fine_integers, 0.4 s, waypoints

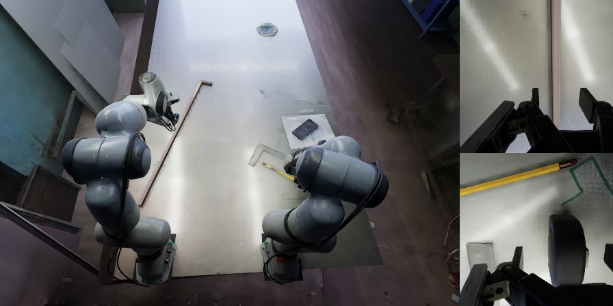R 322 -436 41, 0 0 -100, -87 50 0, 88. L 585 260 188, 11 -4 -99, 35 94 0, 50. Camera -190 -29 1216, 50 -2 -87, -1 -100 2
32224,-43637,4120,15707,-27166,21,8800,58451,25999,18840,5374,29822,-276,4975

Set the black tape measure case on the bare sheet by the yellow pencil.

32779,-43899,12209,15696,-27188,63,8796,58436,25996,18831,5371,29812,-281,4979
